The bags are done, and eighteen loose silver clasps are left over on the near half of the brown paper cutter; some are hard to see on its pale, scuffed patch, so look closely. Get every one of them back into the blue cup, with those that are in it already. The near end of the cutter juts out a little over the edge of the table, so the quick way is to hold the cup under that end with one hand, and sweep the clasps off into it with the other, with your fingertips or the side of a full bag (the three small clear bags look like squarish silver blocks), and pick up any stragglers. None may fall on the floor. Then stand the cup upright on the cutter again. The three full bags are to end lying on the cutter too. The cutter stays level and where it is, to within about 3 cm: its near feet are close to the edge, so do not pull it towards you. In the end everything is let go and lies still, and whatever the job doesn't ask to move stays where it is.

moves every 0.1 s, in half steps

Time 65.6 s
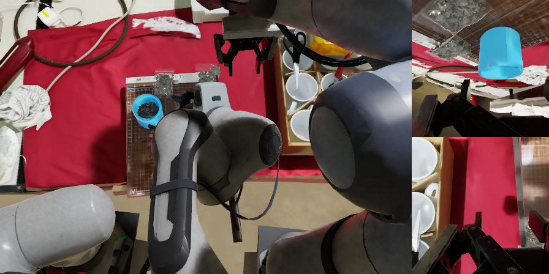C571 R518682348504592460400500492061e544564273 L467690328439566544442501419088e468602195

hold
hold
hold
hold
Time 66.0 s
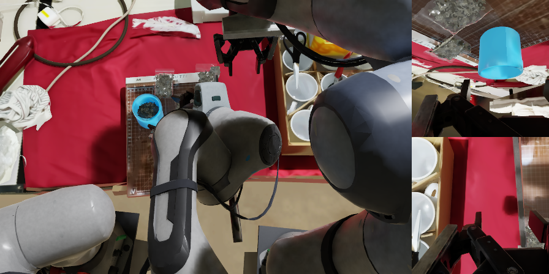C571 R518682348504592460400500492061e544564273 L467690327439566544442501419088e468602195

done
